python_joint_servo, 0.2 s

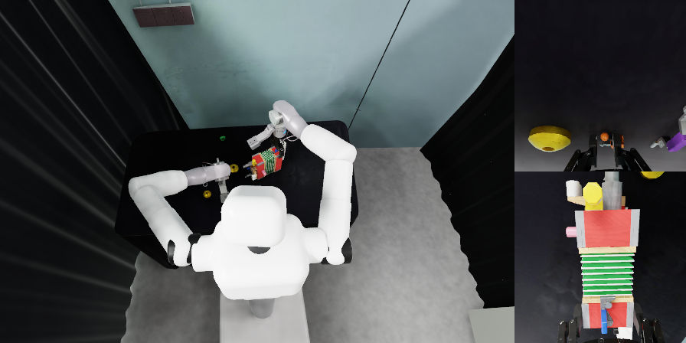R joints 107 11 -130 -54 40 4 70, 536 -89 159, 0 0 -100, 88 48 0, 60. L joints -82 37 112 -92 49 0 -56, 505 193 18, 49 12 -86, -24 97 0, 21. Camera -193 4 1278, 48 0 -88, 0 -100 0
right.servo_j([1.863, 0.192, -2.266, -0.947, 0.695, 0.075, 1.222])
right.gripper.move(0.060)
left.servo_j([-1.431, 0.639, 1.953, -1.599, 0.857, 0.006, -0.980])
left.gripper.move(0.021)

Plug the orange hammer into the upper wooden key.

right.gripper.move(0.020)
left.servo_j([-1.430, 0.637, 1.955, -1.598, 0.856, -0.004, -0.977])
left.gripper.move(0.012)
